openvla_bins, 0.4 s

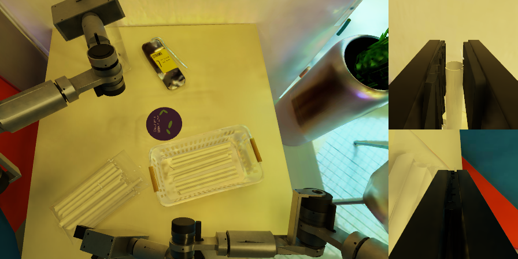R -296 269 618, -92 -3 40, -36 -37 -86, 0. L -287 -355 597, -40 -74 55, 90 -43 8, 11. Camera 750, 5 -32 -94

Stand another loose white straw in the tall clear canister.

128 128 128 128 128 128 0 132 143 154 128 128 128 29
